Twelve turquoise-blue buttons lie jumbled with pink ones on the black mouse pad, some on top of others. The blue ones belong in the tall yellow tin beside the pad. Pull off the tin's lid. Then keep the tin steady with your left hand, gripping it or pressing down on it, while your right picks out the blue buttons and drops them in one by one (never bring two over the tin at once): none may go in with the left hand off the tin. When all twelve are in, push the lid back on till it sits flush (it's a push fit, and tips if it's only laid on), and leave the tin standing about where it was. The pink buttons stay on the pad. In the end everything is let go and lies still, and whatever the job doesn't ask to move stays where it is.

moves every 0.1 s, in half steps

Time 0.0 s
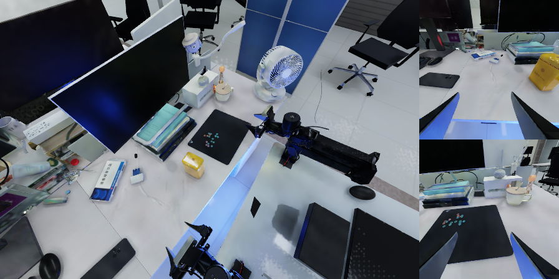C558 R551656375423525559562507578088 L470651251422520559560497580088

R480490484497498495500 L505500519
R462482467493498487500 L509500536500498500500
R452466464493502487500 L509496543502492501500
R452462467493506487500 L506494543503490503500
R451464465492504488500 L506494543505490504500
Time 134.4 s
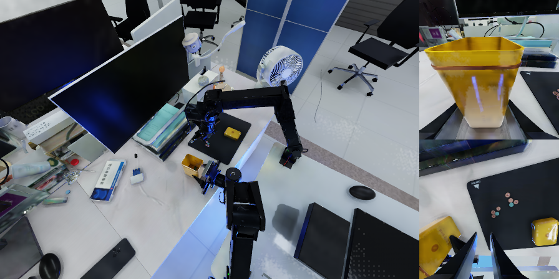C558 R497663349493600502572504569023 L483672316411512544544499590058

R511538537498522490500 L503512503496504499490
R512534536498520490500 L503514503493504499490
R509530530498518493500 L503512503494504501490
R510534532498518490500 L503512503496506499490
R507530529499516492500 L503512503496506499490
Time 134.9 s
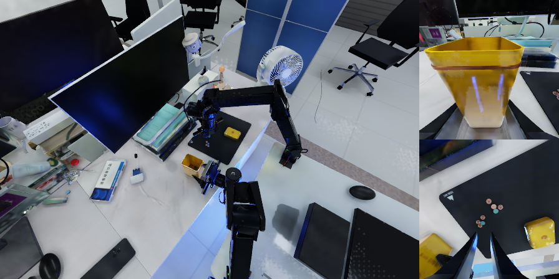C558 R500670357501600501583499556023 L483672316411512544544499590058

R505524522499514494500 L503512503496504499490
R503518518498510496500 L503512503493504499490
R503516518498508496500 L502512501493504499490
R503518515498508496500 L503514503493506499490
R503514513500508497500 L503512503496506499490
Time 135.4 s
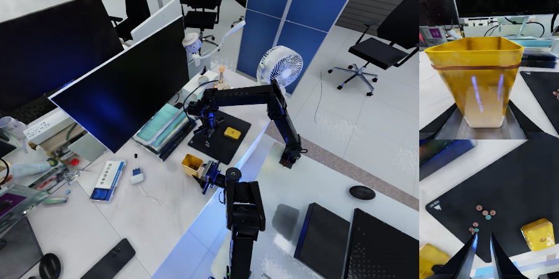C558 R501673361504600500587497550023 L483672316411512544544499590058

R503514513500508497500 L503512503496506499490
R503516513500506497500 L503512503493504499490
R501514508 L503512503494504498490
R499510504 L502514501493504499490
R497508503 L503512503494506501490
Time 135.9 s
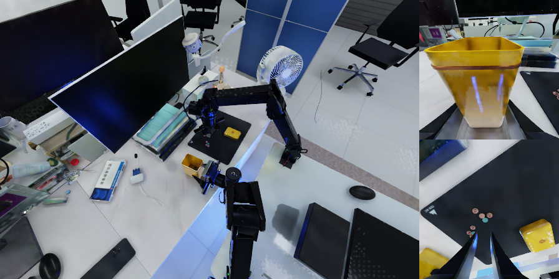C558 R502674362505600500588496547023 L483672316411513544544499590058

R497508503 L503512503494506501490
R497508503 L503512503496504499490
R497508503 L503512503496504499490
R497504503 L503512503493504499490
L503512503493504499490
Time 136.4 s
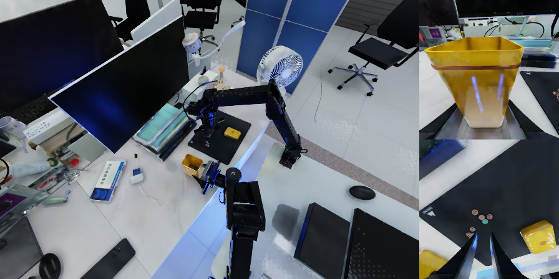C558 R502675362506600499588495547023 L483672316411512544544499590058

L503512503494506498490
L503512503494506498490
L503512503494506501490
L503512503494504501490
L503512503494504501490
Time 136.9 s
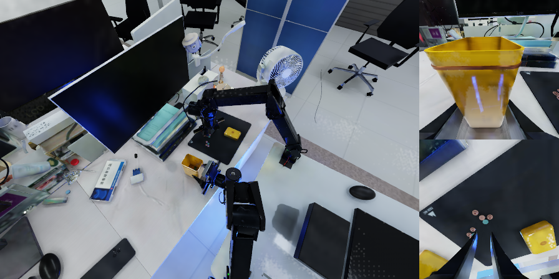C558 R502675362505600500588495547023 L483672316411512544544499590058

L503512503496504499490
L503512503494506498490
R500520503 L503512503494506498490
R501540508 L503514503493504499490
R501540506 L503512503494504501490
R500528503 L503512503494504501490
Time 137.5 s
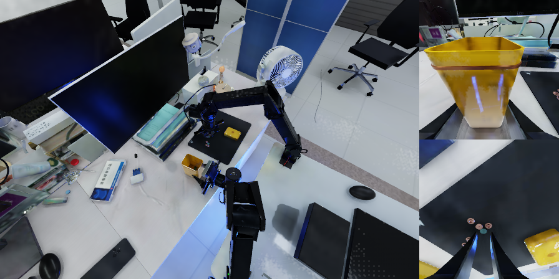C558 R502681363506600499589495546023 L483672316411512544544499590058

R500514500 L503512503494506501490
R500510500 L503512503496506499490
R500506500500500500482 L503512503494504498490
R500504500500500500482 L503512503494504498490
R506504502501498496493 L503512503493504499490
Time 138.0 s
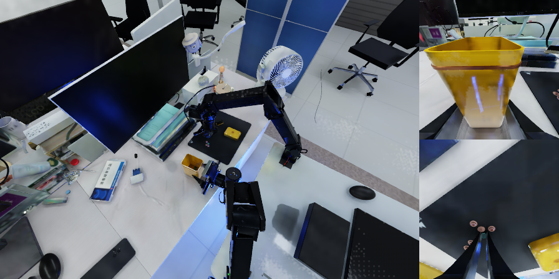C558 R501682363504600499589497546010 L483672316411513544544499590058

R509506502 L503514503494506501490
R509506502 L502512501494506501490
R509504502 L503512503496506499490
R507466498 L503512503494504498490
R505428494 L503512503494504498490
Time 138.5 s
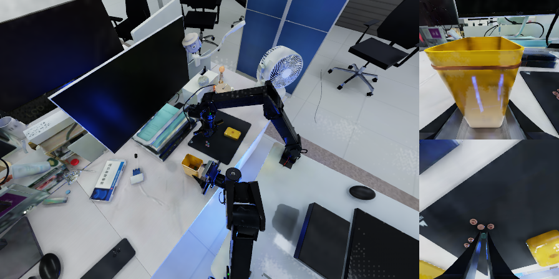C558 R501679363505600499589496546010 L483672316411513544544499590058

R503442493 L503512503493504499490
R508474493 L503512503494504501490
R508496496 L502512501494504501490
R504498498 L503512503496506499490
R504496498 L503512503496506499490
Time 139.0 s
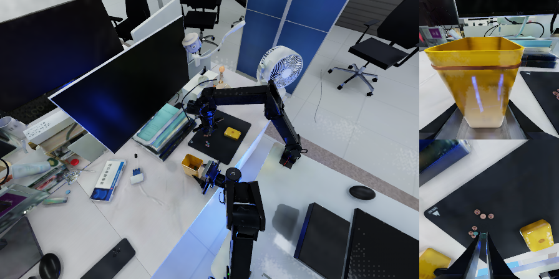C558 R501674363506600499588495547010 L483672316411512544544499590058

R503496500 L503512503496504499490
R504498498 L503512503494504501490
R504498498 L503512503493504499490
R503496500 L503512503494504498490
R503496500 L503514503494506498490
R503496500 L502512501494506501490
R503496500 L503512503494506501490
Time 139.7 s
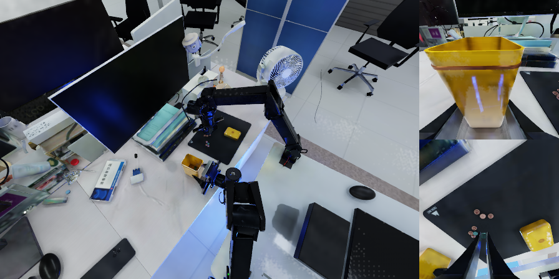C558 R501674362506600499588495547010 L483672316411512544544499590058

R503496500 L503512503496504499490
R503496500 L503512503496504499490
R501496498 L503512503493504499490
L503512503493504499490
L503512503493504499490
L502512501496504499490
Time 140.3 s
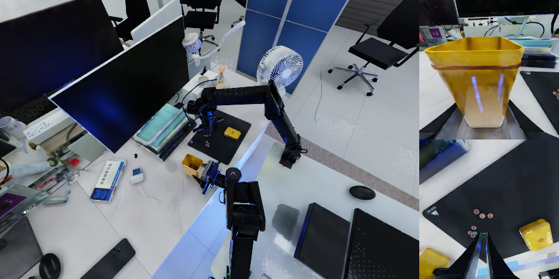C558 R501674362507600499588495547010 L483672316411512544544499590058

L502514501496506499490
R492482481502488507490 L503512503496506499490
R485468462504478511490 L503512503494504501490
R476454444505466517491 L503512503493504499490
R475454439505460517491 L503512503494504498490
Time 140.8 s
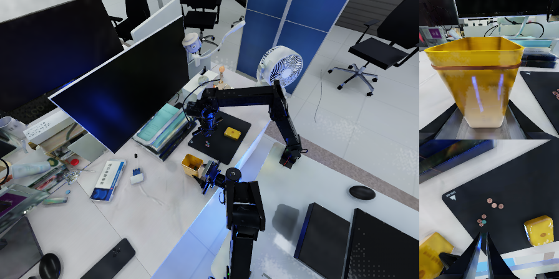C558 R499667355499600502581500559010 L483672316411512544544499590058

R474452440505460517491 L503514503494504498490
R474454440505460517491 L503512503494504501490
R472452439506458518491 L504512501494506501490
R471450440506458518491 L503512503496506499490
R469454439506460518491 L502512501496504499490
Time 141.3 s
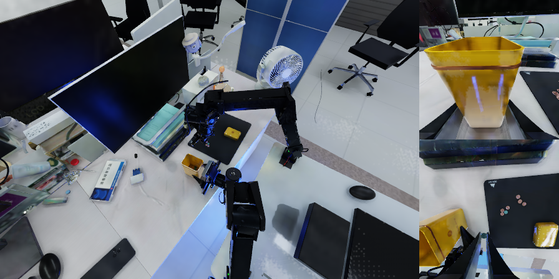C558 R493656340485599503557506582010 L483672316411512544544499590058

R472460439505462517491 L502512501493504499490
R480476458504474511491 L503512503493504499490
R477482455503472513491 L503514503493504499490
R473484445504468514491 L503512503494504501490
R477486453503474513491 L503512503496506499490
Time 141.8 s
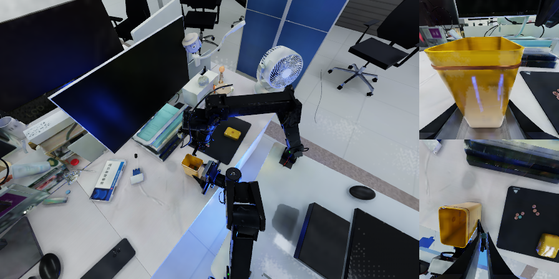C558 R489650328475597501535508593010 L483672316411512544544499590058

R473494447504472514491 L503512503494506498490
R470502442503468515491 L503512503494504498490
R475504451503474513491 L502514501493504499490
R480506461501480508491 L502514501494504501490
R480508468501482508491 L503512503494506501490
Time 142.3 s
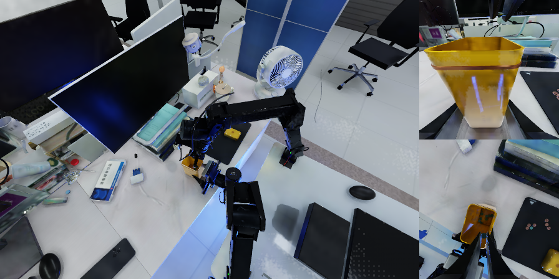C558 R485650318467594498517508598010 L483672316411512544544499590058

R484510479501488506514 L503512503496506499490
R489508486500492503510 L502512501494504498490
R494508495500496500507 L502512501494504498490
R495508496 L502512501493504499490
R494504498 L502512501494504501490
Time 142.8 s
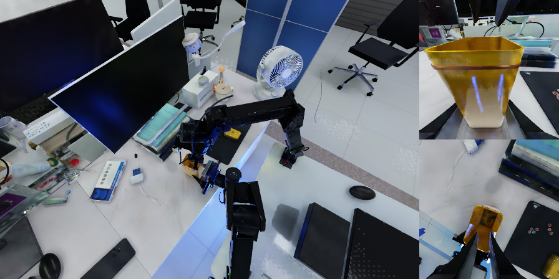C558 R484650316466594497514508599019 L483672316411513544544499590058

R494504498 L502512501494504501490
R503504515501488498500 L503512503494504501490
R512504533505478494500 L503512503496506499490
R524504553506468489500 L503512503494506498490
R529500562507462488500 L503512503496504499490
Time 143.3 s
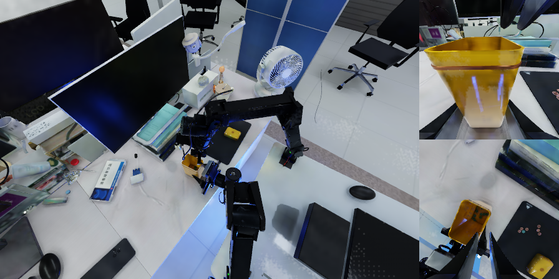C558 R488651325471596497501504600019 L483672316411513544544499590058

R531508561507456488500 L502512501494504501490
R531518556509454486500 L502512501494504501490
R531532554509454486500 L503512503496504499490
R530542552509456486500 L503512503494504498490
R526550547507456488500 L503512503494504498490
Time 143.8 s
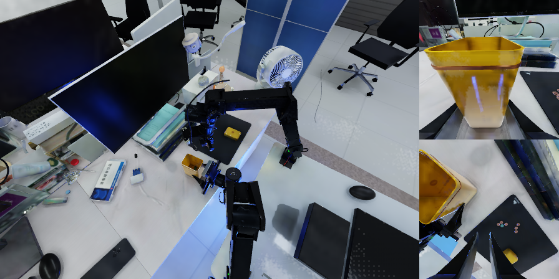C558 R496656341484599497470498595019 L483672316411513544544499590058

R523552545507456488500 L502514501493504499490
R520556542507456488500 L503512500494506501490
R517556542507458488500 L503512500494506501490
R511540527505470491500 L503512503494504501490
R510534523503474493500 L503512503496504499490
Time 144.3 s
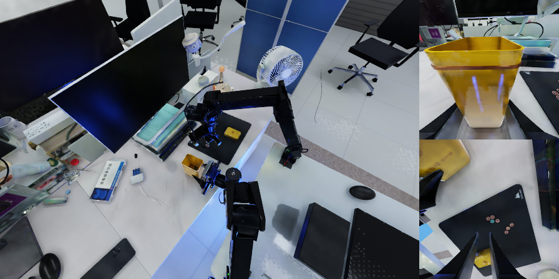C558 R501666351493600499445497583019 L483672316411512544544499590058

R508534522502476494500 L503512503494504498490
R511536524503478493500 L503512503494504498490
R508532522502482494500 L503514503493504499490
R506526515502484494500 L503512503494504501490
R504524511501486496500 L502512501494504501490
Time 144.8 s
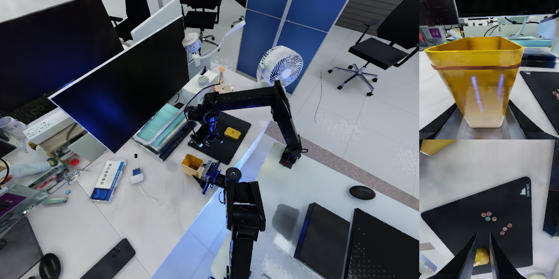C558 R504671356498600501434497575019 L483672316411513544544499590058

R505520509501488496500 L503512503494506501490
R505520509501490496500 L503512503496506499490
R505520509501490496500 L503512503496504499490
R505520509498490496500 L502512501494504498490
R502518507498492496500 L502512501493504499490
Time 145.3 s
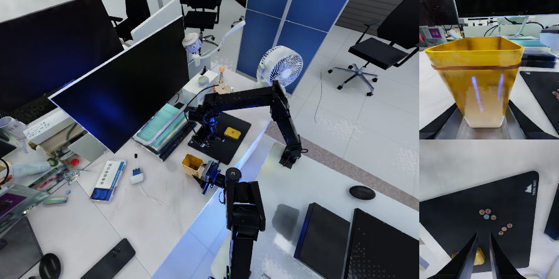C558 R505674359500600503429498570019 L483672316411513544544499590058

R502514501498494499500 L502512501493504499490
R500510497 L503512503494504501490
R500506497 L503512503494504501490
R500504497 L503512503496504499490
R500504497 L503512503494506498490
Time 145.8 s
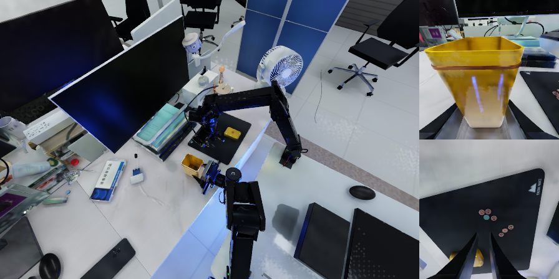C558 R505675359501600503428498569019 L483672316411512544544499590058

L503512503494506498490
L502512501494504501490
L503512503494504501490
L503512503494504501490
L503512503494504498490
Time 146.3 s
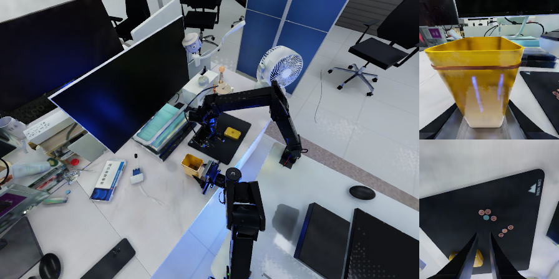C558 R505675359500600503427498569019 L483672316411512544544499590058

L503512503494506498490
L503514503493506499490
L503512503494506501490
L503512503494504501490
L503512503494504501490
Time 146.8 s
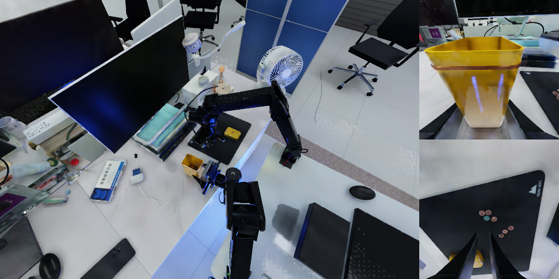C558 R505675359500600502427499569019 L483672316411512544544499590058

L503512503496504499490
R499522502 L503512503494506498490
R499544504 L503512503494506498490
R499542504 L503514503493504499490
R497530503 L503512503494504501490
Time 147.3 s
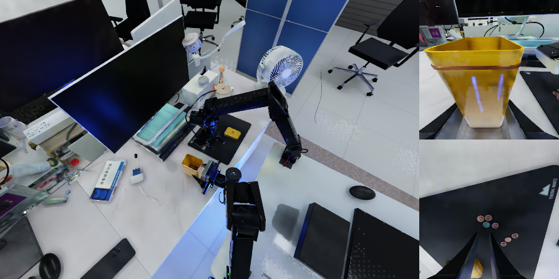C558 R505681359500600502427499569019 L483672316411513544544499590058

R491512495 L502512501494504501490
R488506490 L503512503496506499490
R487504484 L503512503496506499490
R487504484 L503512503496504499490
R495506491500502497486 L503512503493504499490
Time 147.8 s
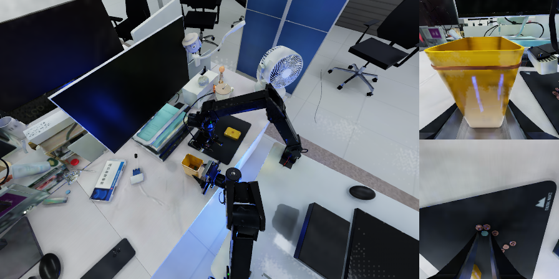C558 R502682357499600502427498568015 L483672316411512544544499590058

R500506497500502497486 L502512501493504499490
R503504500500502497494 L502514501493504499490
L503512503496504499490
L503512503496504499490
L503512503493506499490
R500466500 L503512503493506499490
R500428500 L503512503496504499490
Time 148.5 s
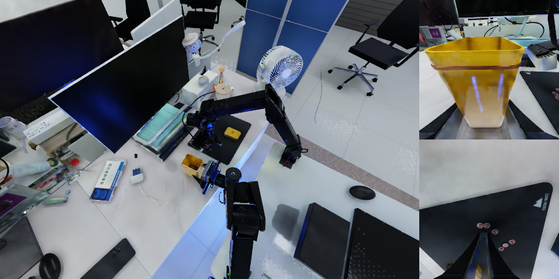C558 R502678357500600502427499568010 L483672316411512544544499590058

R501444498 L503512503496504499490
R507476498 L502512501494504501490
R504496498 L503512503493506499490
L503512503496506499490
L503512503494504498490
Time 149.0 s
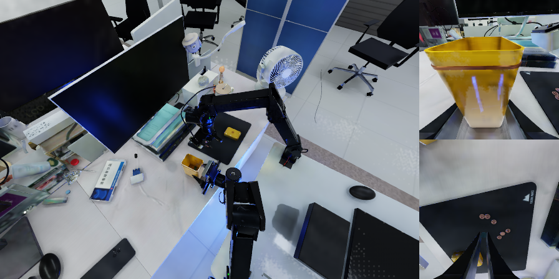C558 R502673357501600502427499568010 L483672316411512544544499590058

L503512503494504498490
L502514501493504499490
L503512500494506501490
L503512503494506501490
L503512503494504501490
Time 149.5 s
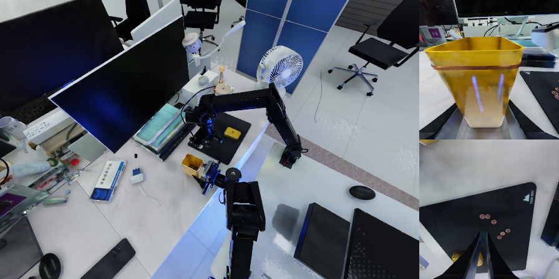C558 R502673357501600502427499568010 L483672316411512544544499590058

L503512503496504499490
L503512503496504499490
L503512503494504498490
R494482482496510505490 L503512503493504499490
R485462467494520511490 L503514503493506499490
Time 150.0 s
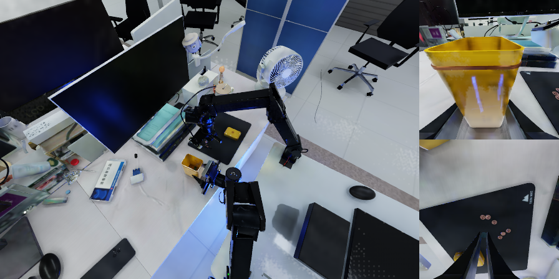C558 R501672355500600501430499571010 L483672316411513544544499590058

R479444452490528515490 L503512503494506501490
R476434447491532518490 L503512503494506501490
R476436447491534518490 L503512503496504499490
R476438447491534518490 L503512503496504499490
R476440444489536517490 L503512503493504499490
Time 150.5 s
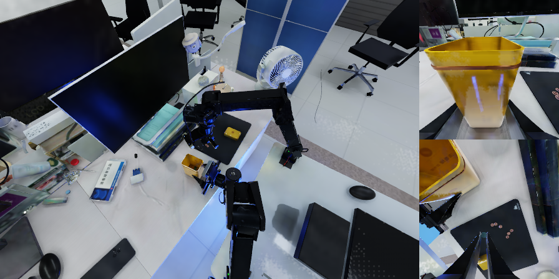C558 R495658341486599497449496586010 L483672316411512544544499590058

R473442442489536517490 L503512503493504499490
R471456438489534517490 L503512503493504499490
R470468435491534518490 L503512503496506499490
R476480457494524513490 L502512501496506499490
R473488457494524513490 L503512503496506499490
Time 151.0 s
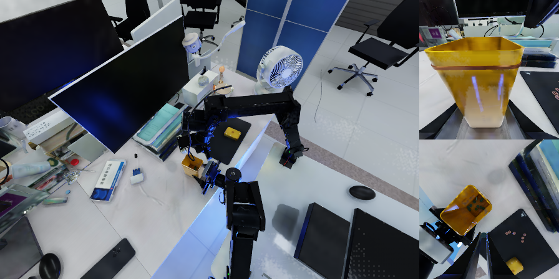C558 R490651326474596494470498595010 L483672316411512544544499590058

R468494451495530516490 L503512503493504499490
R470496458496524515490 L503512503493504499490
R476496465496518512490 L503514503493504499490
R479498478497516510490 L503512503496506499490
R483500489499512507514 L502512501494506501490
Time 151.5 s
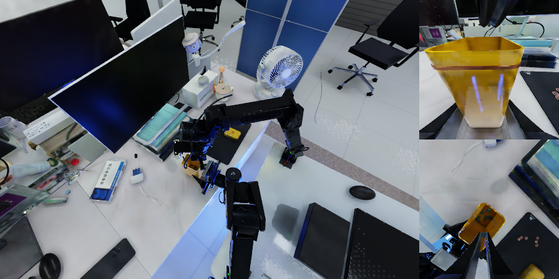C558 R485651317467594495485499599011 L483672316411512544544499590058

R489500494501506506512 L503512503494506501490
R492500504502504504509 L503512503494504498490
R492500507 L503512503494504498490
R493498505 L502514501493504499490
R493498505 L503512503494504501490
